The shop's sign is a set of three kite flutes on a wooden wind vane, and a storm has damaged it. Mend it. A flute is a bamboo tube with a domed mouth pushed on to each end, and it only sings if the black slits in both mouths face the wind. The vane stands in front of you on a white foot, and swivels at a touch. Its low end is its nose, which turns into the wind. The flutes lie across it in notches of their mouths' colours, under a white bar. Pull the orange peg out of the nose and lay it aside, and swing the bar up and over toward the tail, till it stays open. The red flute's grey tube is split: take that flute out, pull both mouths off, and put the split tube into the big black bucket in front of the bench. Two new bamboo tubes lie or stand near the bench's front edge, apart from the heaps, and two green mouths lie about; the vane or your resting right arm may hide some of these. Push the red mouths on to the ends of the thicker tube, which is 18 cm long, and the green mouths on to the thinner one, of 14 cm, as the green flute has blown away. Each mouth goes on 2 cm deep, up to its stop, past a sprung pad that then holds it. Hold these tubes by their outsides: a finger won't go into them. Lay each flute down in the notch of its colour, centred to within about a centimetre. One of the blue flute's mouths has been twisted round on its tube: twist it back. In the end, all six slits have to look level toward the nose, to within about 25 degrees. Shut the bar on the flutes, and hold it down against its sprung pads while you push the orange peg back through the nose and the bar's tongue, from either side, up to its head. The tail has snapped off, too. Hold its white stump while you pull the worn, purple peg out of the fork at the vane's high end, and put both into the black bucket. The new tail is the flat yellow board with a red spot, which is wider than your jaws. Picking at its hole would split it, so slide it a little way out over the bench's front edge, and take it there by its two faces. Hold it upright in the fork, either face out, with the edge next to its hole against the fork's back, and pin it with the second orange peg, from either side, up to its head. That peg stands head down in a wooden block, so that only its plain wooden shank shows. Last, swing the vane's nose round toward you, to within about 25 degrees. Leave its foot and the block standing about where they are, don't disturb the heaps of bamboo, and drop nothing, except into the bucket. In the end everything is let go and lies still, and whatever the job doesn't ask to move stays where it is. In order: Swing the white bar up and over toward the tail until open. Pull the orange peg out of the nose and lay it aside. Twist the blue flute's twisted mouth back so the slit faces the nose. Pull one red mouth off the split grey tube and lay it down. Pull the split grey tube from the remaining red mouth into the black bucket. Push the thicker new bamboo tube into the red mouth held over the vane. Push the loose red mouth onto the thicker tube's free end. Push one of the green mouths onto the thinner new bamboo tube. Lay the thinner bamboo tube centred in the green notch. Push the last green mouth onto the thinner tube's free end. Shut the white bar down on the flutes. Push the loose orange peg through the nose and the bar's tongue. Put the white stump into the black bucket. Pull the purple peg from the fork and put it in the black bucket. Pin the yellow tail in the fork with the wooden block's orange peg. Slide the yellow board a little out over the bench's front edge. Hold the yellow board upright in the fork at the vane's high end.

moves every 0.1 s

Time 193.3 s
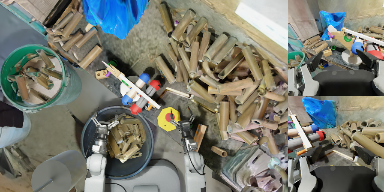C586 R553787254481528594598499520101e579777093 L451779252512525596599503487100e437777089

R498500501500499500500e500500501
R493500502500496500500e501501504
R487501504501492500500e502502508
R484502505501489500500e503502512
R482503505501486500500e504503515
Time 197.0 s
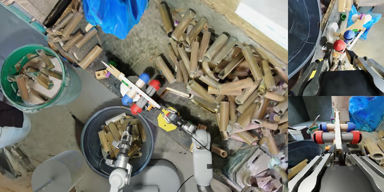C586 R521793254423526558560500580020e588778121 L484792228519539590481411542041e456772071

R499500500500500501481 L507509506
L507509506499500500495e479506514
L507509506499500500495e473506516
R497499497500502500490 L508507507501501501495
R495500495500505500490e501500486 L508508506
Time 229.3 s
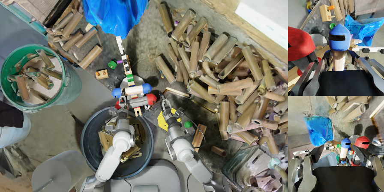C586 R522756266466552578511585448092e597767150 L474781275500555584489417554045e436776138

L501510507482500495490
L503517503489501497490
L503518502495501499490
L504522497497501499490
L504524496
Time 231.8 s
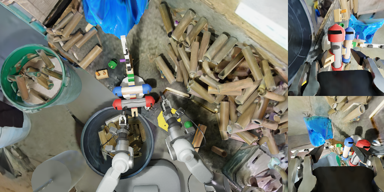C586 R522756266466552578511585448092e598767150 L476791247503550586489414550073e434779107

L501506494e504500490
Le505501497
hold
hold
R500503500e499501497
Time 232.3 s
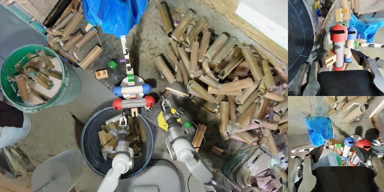C586 R522756266466552578511585448092e598767149 L476792246504550586490414550073e435779105

R498509500500497501500e495506491
R496519500500495501500e489512483
R498530500499494502500e484517475
R497538496498493503500e480519468
R499544493498493504500e478519462
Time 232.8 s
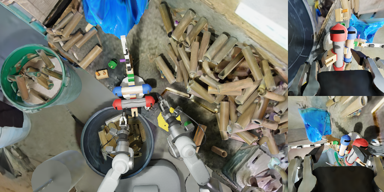C586 R519767265455550574515586451092e592774139 L476792246504550586490414550073e435779104

R499548488498493505500e477518458
R501550483497493506500e478515457
R502547480497494507500e479511459
R504541480497496506500e482508464
R504533482498497505500e486505471
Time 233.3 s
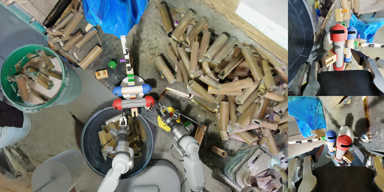C586 R518787256441546566512586451092e582780121 L476792246504550586490414550073e435779104

R503520488499498504500e491502482
R503511495e496501492
R502504499
hold
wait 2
R497503502499502500500 L500502503
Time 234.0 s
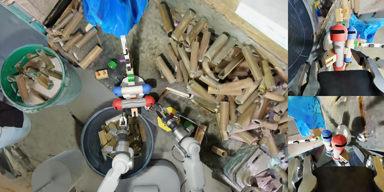C586 R518791254440545566510586450092e580780117 L476792246504550586490414550073e435779105

R493505503499504500500 L500503505
R487508505500505500500e505499502 L499506510500502500500
R483511507500506500500e509498504 L498508515
R483515508499504499500 L495510518500502501500
R482511510 L496511518500503500500
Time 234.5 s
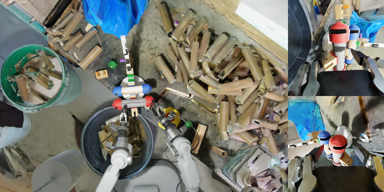C586 R512796258446546571506586449092e580780118 L477795252507550586491414551073e434779108

R487509512e507498516 L495510518500503500500
R491509512e513496517 L494510517500502501500
R495508508 L496507513
R495505505 L497506509500501501500e487497511
R498502503500501500460 L498503505500501500460e487496509
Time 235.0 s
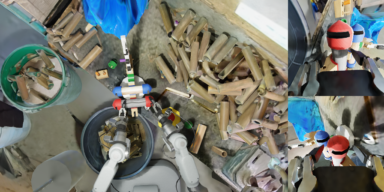C586 R509799262446546571506586449087e581780124 L475799258510550586493414551068e432779112

R499501501500501500460e508498504 L497501503500501501460
R499501500500500500460e509497503 L500500501500500500460
R499501500500499499460 L500501500499500500460
R499501500500500499460 L500501500499500500460
R500501500500500499460 L500501500500500500460
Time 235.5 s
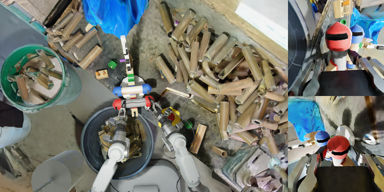C586 R508798262447546571505586449068e583779125 L475799258510550586493414551052e431779113

hold
hold
hold
hold
R502500500500499500490
R504500501 L502501500500499500490
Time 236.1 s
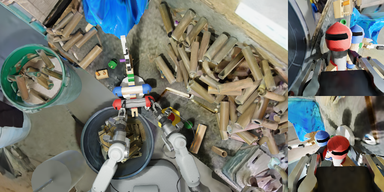C586 R509798262446546571506586449068e584779125 L475799258510550586493414551052e431779113

R510501504500497500490 L503501499500497500490
R514500505500496500490e520493509 L504501499500496500490
R520501508500496500490e522491511 L505501498499495500490
R520501509500496499490 L504501498499494500490
R520501510500496499490 L506501499500495500490
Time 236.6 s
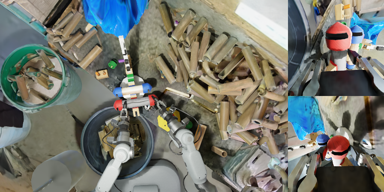C586 R514799265440546566510586449068e591776129 L476799258503550586489414550052e435780114

R518500509500496500490 L506501499500496500490
R515499508 L505501499
R510498506501499500490 L503501499500498500490
R504497503 L502501499
R503497503 L502501500
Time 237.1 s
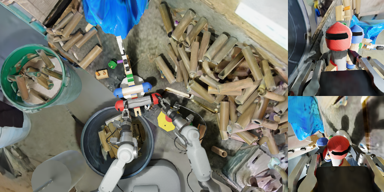C586 R519800267438546563512585450068e594775132 L478799257499550587487414549052e439781115

R502496502
R501497502
R501497502
R501497502
R501497501
hold
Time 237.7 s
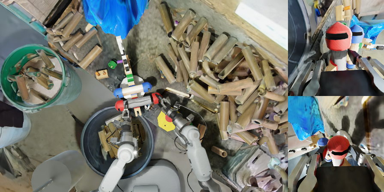C586 R519799267438546564512586450068e594775132 L478799257499550587487414549052e439781115

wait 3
R501500500e500500500
R502502500501500498490e499500500
R504504501502500495490e498501498
R505506501503500493490e497502497
R506507500504500492490e496503495
R508509500505500491490e495503493
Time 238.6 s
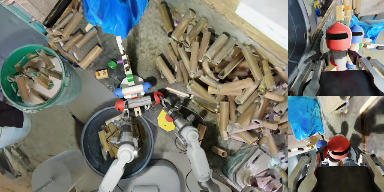C586 R522801268443548566520587454068e593775131 L478799257499550587487414549052e439781115

R509509501506500489490e494503493
R511509500506500487490e493504492
R512509500507500486490e493504491
R513509500507500485490e493504490
R514509499507499483490e492504490
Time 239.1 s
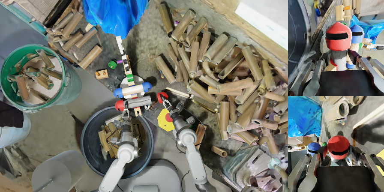C586 R530806269457553574545583467068e590777126 L478799257499550587487414549052e439781115

R515507499508499483490e491504489
R516506499507499482490e491504488
R516507497507499481490e491504489
R516504497507499481490e491504488
R517504496506498481490e491503488
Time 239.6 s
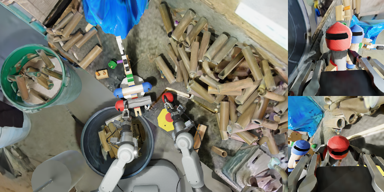C586 R540809269475553581573565480068e586779120 L478799257499550587487414549052e439781115

R517502496506498481490e490503488
R518501496505499481490e490503488
R515501495505499482490e491502488
R515499495505499482490e491502488
R515500494503499482490e491502488
